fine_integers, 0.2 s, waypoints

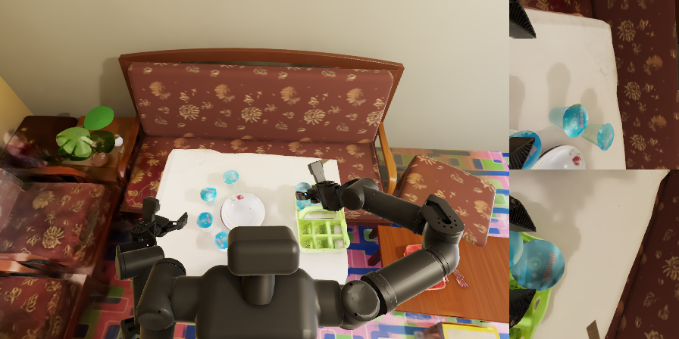R 503 -192 108, 52 25 -82, 43 -90 0, 69. L 375 328 150, 78 -23 -58, -26 -96 3, 108. Camera -140 2 1232, 55 2 -84, 4 -100 0
50252,-19190,10784,-28014,-6283,-8884,6895,37487,32791,15032,26510,-3377,13583,10800

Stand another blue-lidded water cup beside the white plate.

50252,-19198,10821,-28008,-6293,-8895,7026,37487,32791,15033,26510,-3377,13583,10800
